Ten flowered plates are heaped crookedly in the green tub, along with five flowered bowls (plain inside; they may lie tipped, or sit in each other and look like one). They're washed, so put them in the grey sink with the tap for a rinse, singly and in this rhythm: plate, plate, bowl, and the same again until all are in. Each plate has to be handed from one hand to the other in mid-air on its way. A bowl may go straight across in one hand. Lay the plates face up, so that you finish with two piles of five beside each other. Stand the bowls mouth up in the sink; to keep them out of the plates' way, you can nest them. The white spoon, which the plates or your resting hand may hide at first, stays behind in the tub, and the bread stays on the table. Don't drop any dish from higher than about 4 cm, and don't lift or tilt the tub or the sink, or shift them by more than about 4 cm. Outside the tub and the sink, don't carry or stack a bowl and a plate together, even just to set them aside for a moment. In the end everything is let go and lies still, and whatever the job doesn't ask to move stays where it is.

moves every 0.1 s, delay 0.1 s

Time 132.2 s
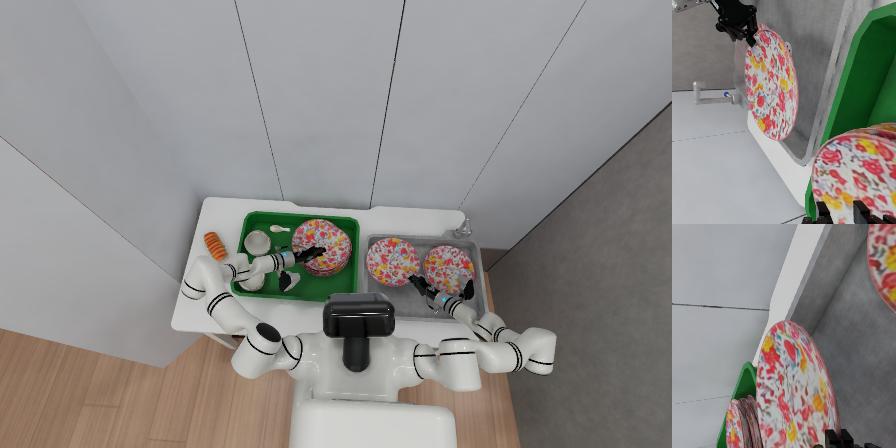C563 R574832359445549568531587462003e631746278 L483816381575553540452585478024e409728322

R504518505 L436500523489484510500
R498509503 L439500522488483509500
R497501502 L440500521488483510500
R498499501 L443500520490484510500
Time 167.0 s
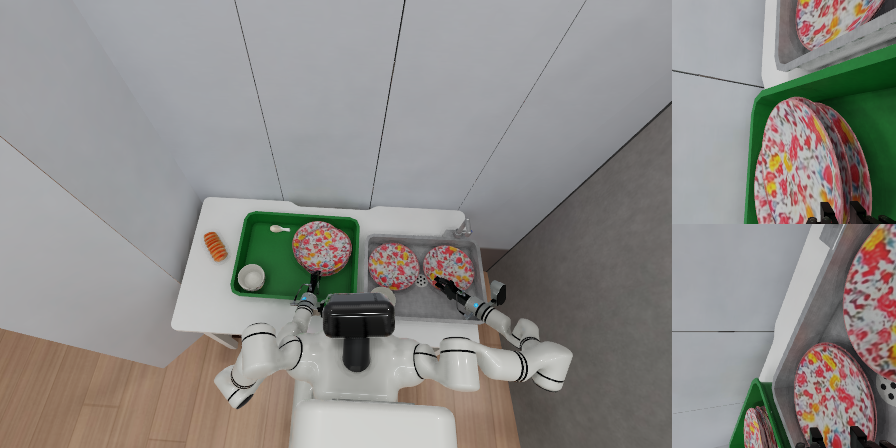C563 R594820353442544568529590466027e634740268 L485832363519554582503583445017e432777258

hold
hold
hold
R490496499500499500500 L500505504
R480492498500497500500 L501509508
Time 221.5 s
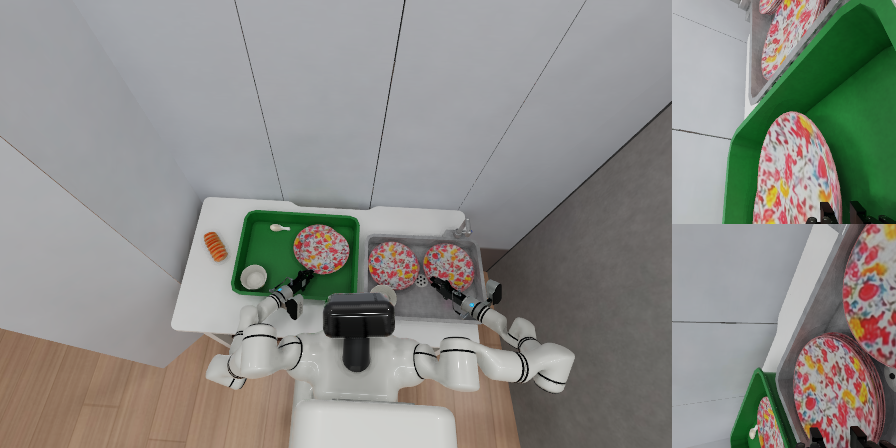C563 R588818352440544566530590467026e634738267 L478845368559546567492585448017e427777269

R452481495501492500500 L510506510
R454484496500493500500 L509505510
R466496502500495500500 L506503508501500500495
R478507506 L503502506501500500495
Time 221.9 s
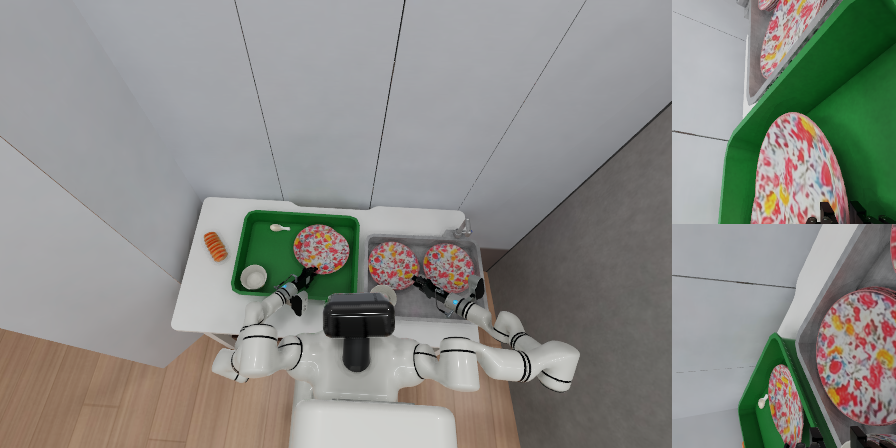C563 R568812350433544560532590470026e635735268 L482848373558546567492585448016e430779274

R490507505 L502501502500500500484
R496502502 L501500501500500500486e495498503
L501500500500500500495e494497503
L500500499
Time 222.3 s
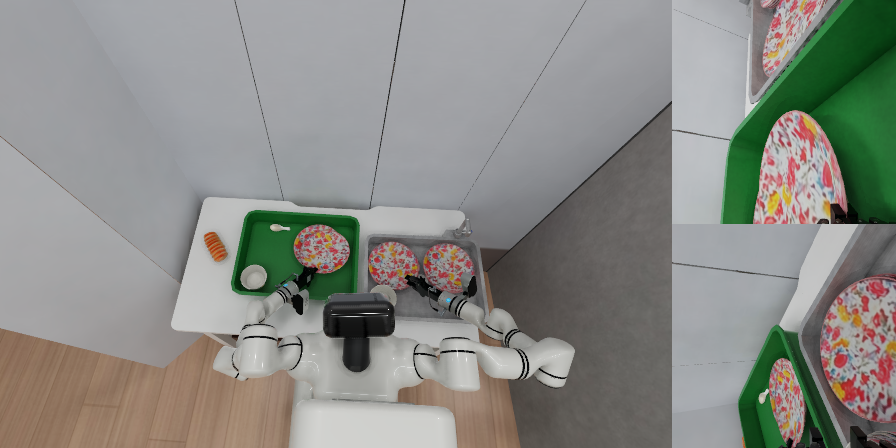C563 R566814352433544560532590470026e634737270 L482848374558545567493585448002e429779275

L500489498
L500478497
L515470493503507501499
L529468489504513502499
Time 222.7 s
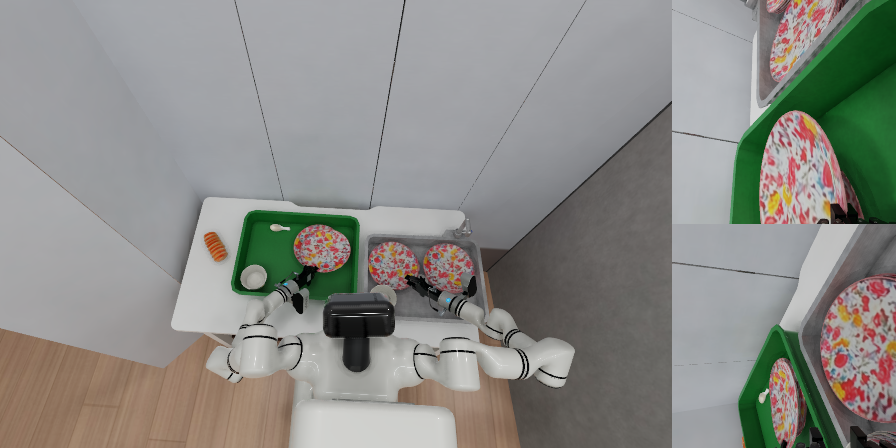C563 R566814352433544560533590471026e634737270 L484841372560545566491586449002e424776275

L543469485505517502499
L548472485507519502499
L552474484507520501499
L553473484507520501499e488485543
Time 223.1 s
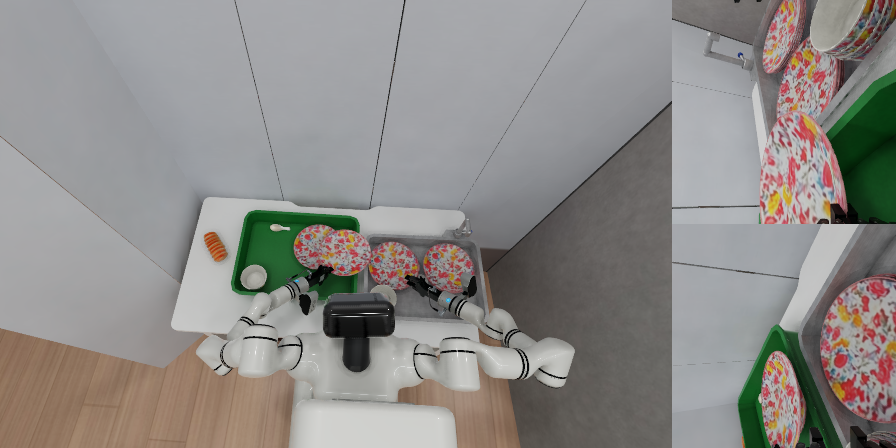C563 R566814352433544560533590471026e634737270 L504830366574542552477589460002e417772283

L550474485506519501499e489482548
L544476487505517502499
L533482491505513501499
L525486492504510501499
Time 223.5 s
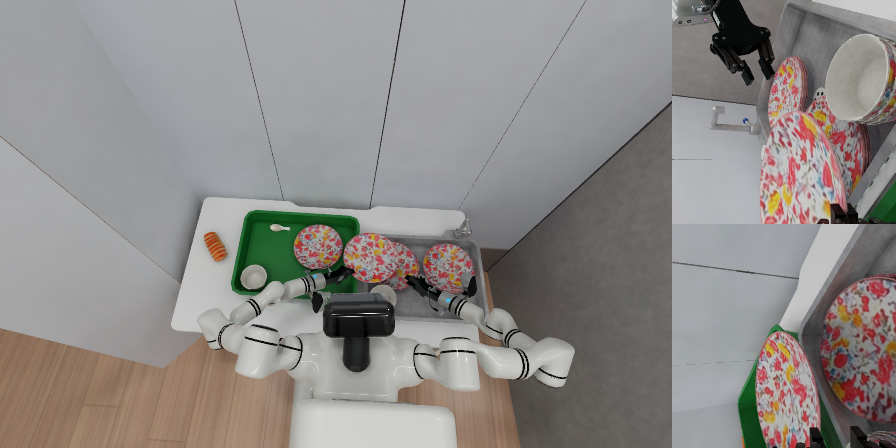C563 R566814352433544560533590471026e634737270 L522820361584540536468591474002e415767298

L511494496501504501499
L504497499
hold
hold
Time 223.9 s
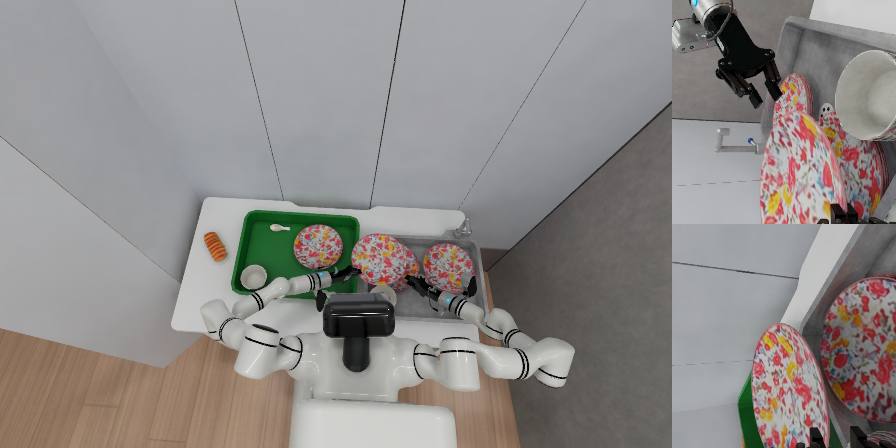C563 R566814352433544560533590471026e634737270 L525819360585541533466591476002e416766302

hold
hold
hold
hold
R495504505
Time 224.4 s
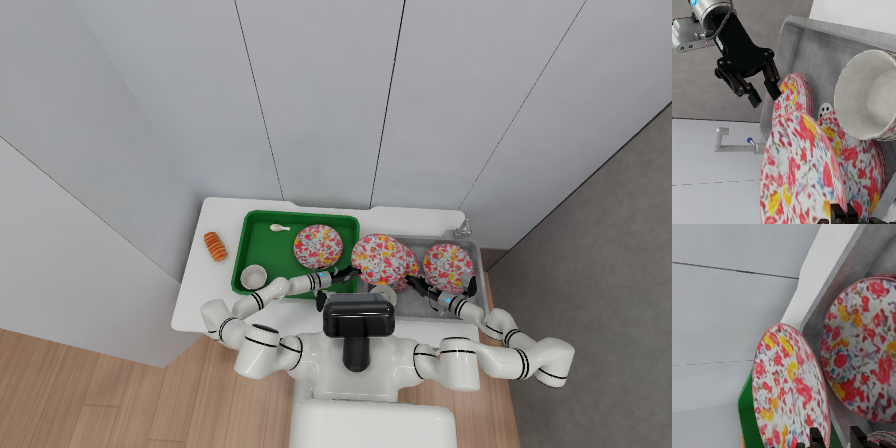C563 R566814352433544560533590471027e634738271 L525819360585541533466591476002e416766302

R489507510
R484508513501500502500
R483509514
R485509512501500502487
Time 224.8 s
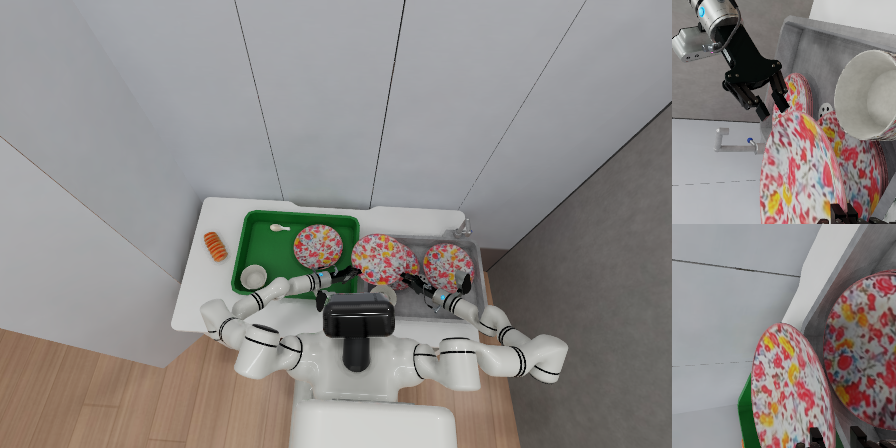C563 R561818356433543560532590471027e633743273 L525819360585541533466591476002e416766302

R486507511501500502487
R492504506500500501477
R497501502500500500484
R500500500500500500494
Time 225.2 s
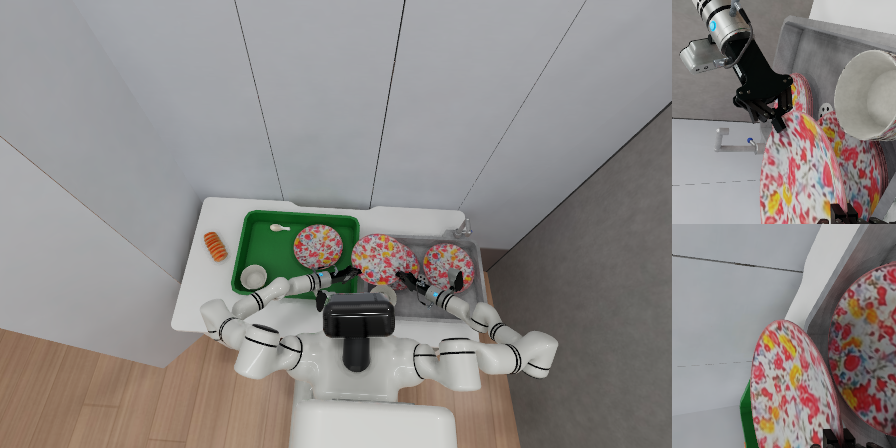C563 R557819359432542560530591471003e631747276 L525819360585541533466591476002e416766302

hold
L500500500500500500523
L499500500500500500523
L489495496500500500517
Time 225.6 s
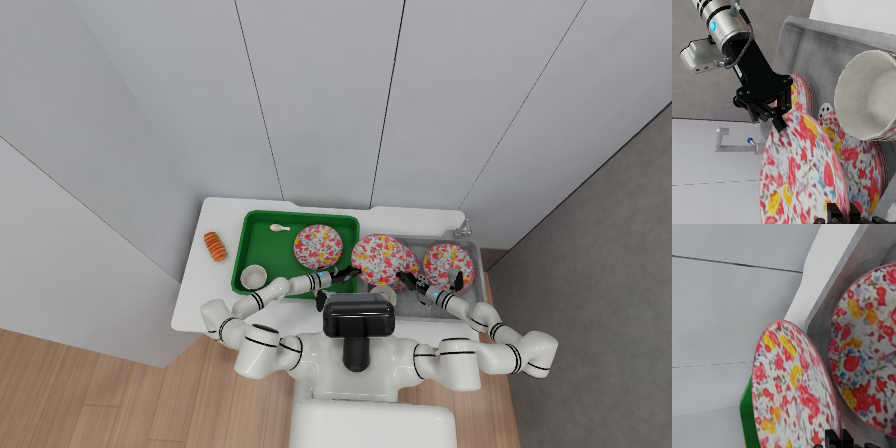C563 R557820359432542560531591471002e631747276 L525819360585541533466591476014e415765302

L479490493
R511502499500503500498 L462499498500496500500
R523504498499505499498 L451509504500492501500
R539506497498509500498 L443525510499487502500
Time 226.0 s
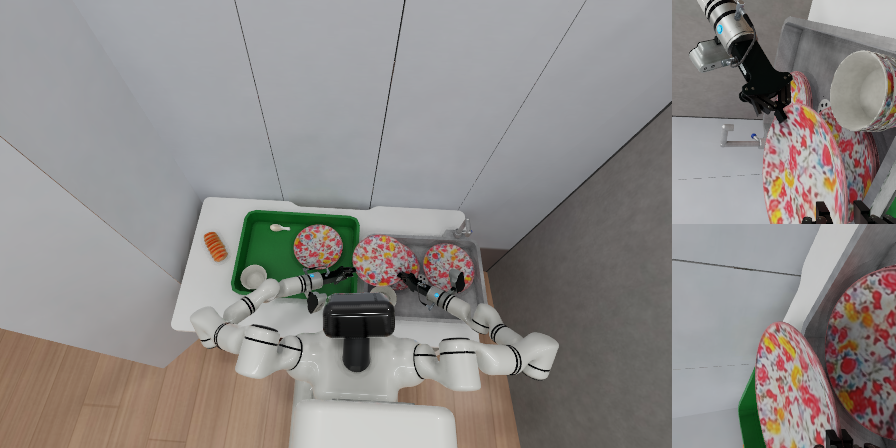C563 R560820358434542561531591471002e631747274 L515817359584540536467591477024e411764294

R549506496499512500498 L442531515499485502500
R558510494498514499498 L443535516498483502500e503507470
R560510493498514500498 L444534516498484502500e506507477
R562510493499514499498 L443534517498484501500
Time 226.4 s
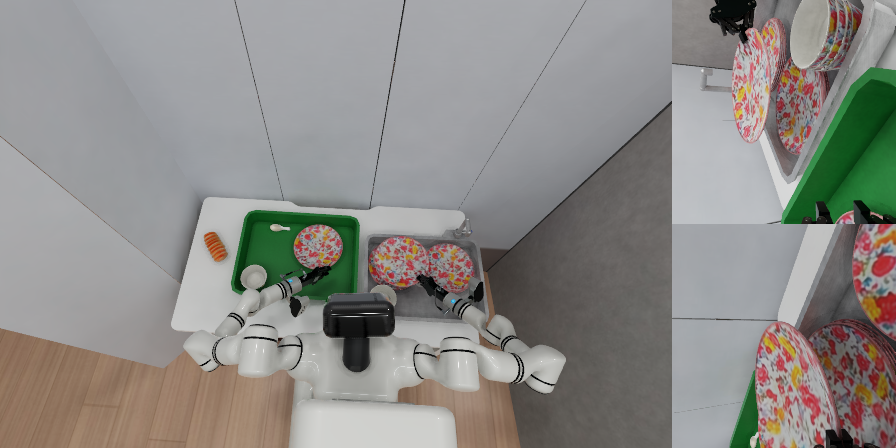C563 R581824357445545571527589464002e631745266 L491828365574543552468590471024e411767280

R562510493498514499498 L444533517499484501500
R561509493498514500498e500497495 L450532514499485501500
R561508494499514499498 L454531514499486501500e512509500
R556510496499513499498 L476527513499491500500e512509510
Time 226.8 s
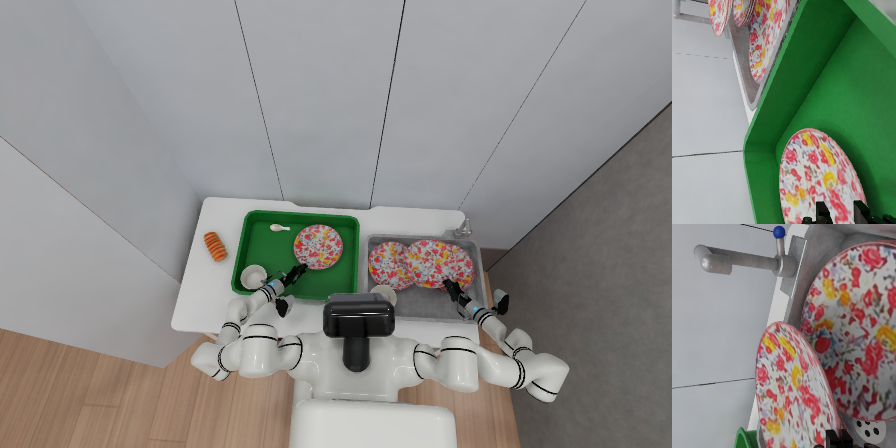C563 R610830354463548579520587456002e631745262 L466843373558545568473589465024e418773276

R550511498499512500498 L496522514499496499500
R529515502500507500498 L507510508
R511517506 L504503502
R498510506
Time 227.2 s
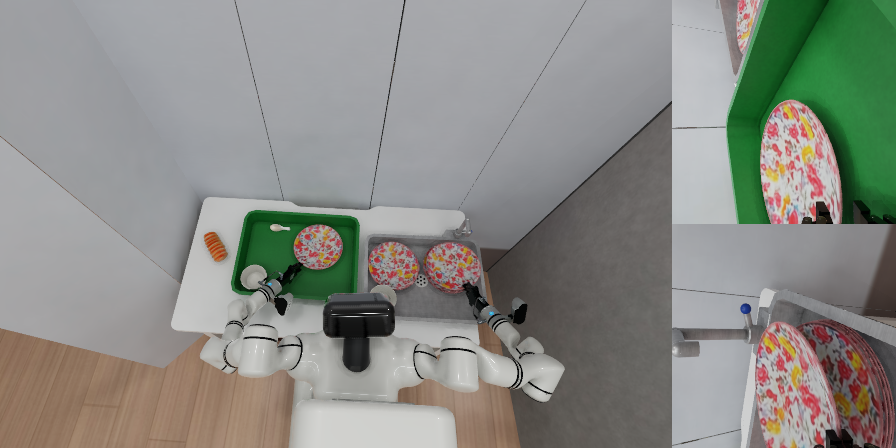C563 R624836354473550582517586453002e630749263 L465848376556545570474589463024e421775280

R497501504
R498497503
R499497502
R499497502
R499497502
R499498502
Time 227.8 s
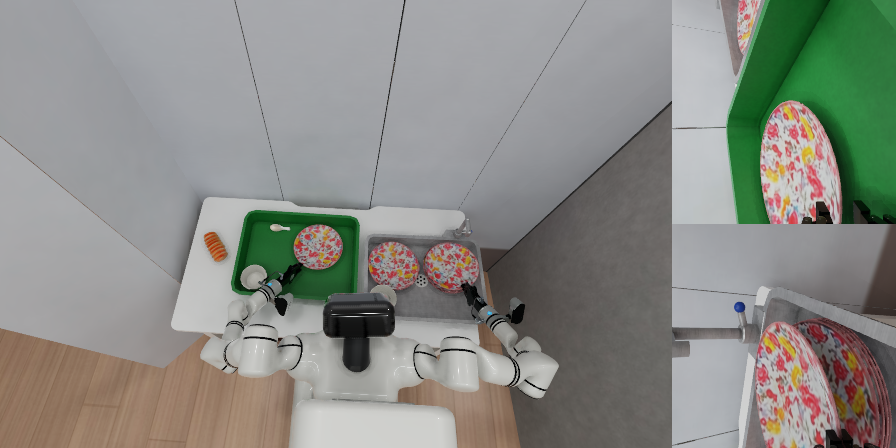C563 R623837354472550582516587453002e629751264 L465848376556545570475589463024e421775280

R500498502
hold
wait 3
R498507502502504502498 L503502504
R496513503503507505498 L505503507
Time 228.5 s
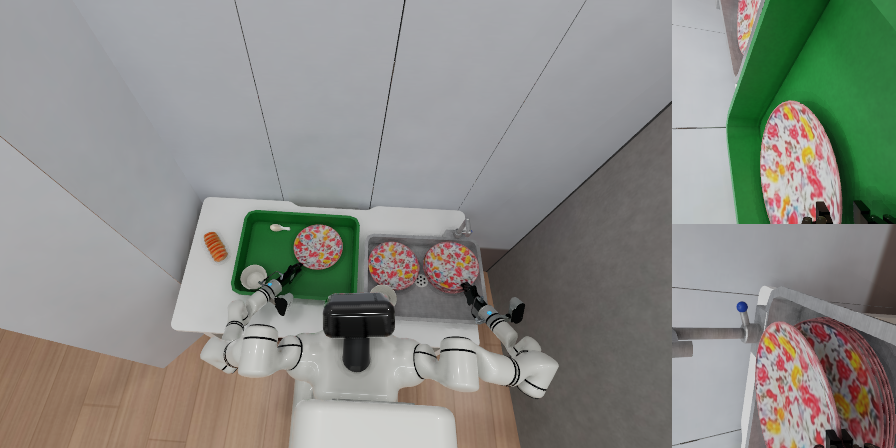C563 R624837356474548584514588455002e627753265 L465849377556545570475589463024e422776280

R492520500502507506498 L507503509
R494521501502506505498 L507504509
R495518501501503503498 L508504508
R496514501 L508504508
